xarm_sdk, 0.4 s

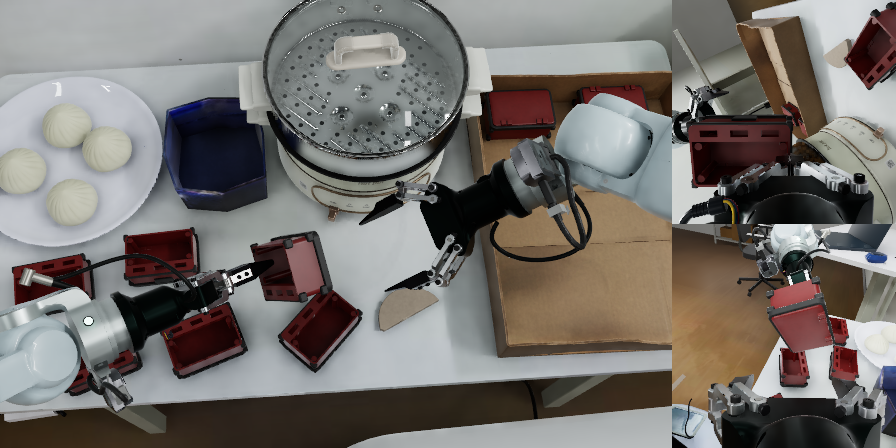R 399 -54 257, -17 83 -53, 96 25 8, 89. L 408 79 233, 42 -87 -27, 31 42 -85, 3. Camera 91 18 1094, 39 -3 -92, -8 -100 0
right.set_servo_cartesian([399.3, -54.3, 257.0, 171.5, -57.3, 111.9])
right.set_gripper_position(845)
left.set_servo_cartesian([408.4, 78.5, 233.0, -107.7, 26.5, -162.3])
left.set_gripper_position(24)

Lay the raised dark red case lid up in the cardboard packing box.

right.set_servo_cartesian([384.8, 4.9, 301.9, 166.9, -67.3, 113.9])
right.set_gripper_position(846)
left.set_servo_cartesian([394.2, 42.7, 246.8, -84.8, 7.2, -162.3])
left.set_gripper_position(0)
